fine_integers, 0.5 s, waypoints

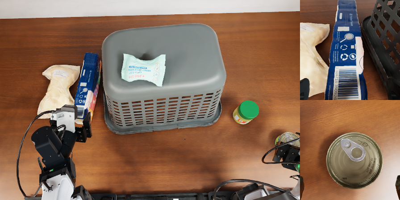R 157 -429 69, 56 -18 -81, -32 -95 -1, 95. L 287 279 97, 89 -12 -45, -13 -99 1, 79. Camera 24 34 895, 36 0 -93, -2 -100 -1
15717,-42864,6924,28606,-4804,9388,9474,28698,27889,9743,26089,-1584,16050,7902

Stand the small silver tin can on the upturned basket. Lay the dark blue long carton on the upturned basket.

19078,-44788,1873,28579,-4915,9414,9516,32809,27580,5108,26158,-1502,16127,7786
